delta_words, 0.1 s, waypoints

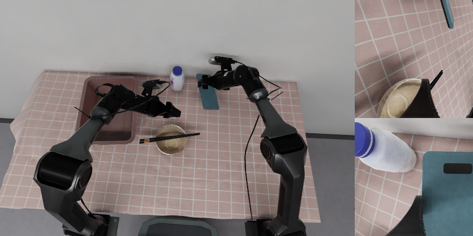R 139 770 485, -42 84 35, 91 38 19, 73. L -9 714 331, 73 67 9, 65 -67 -36, 60. Camera 877, 2 92 40, 100 -2 0

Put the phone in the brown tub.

R left 40 up 50 near 10 tipnear 4 cw 4 tipleft 17 close 18 L up 20 away 20 tipnear 10 ccw 11 tipright 10 open 9
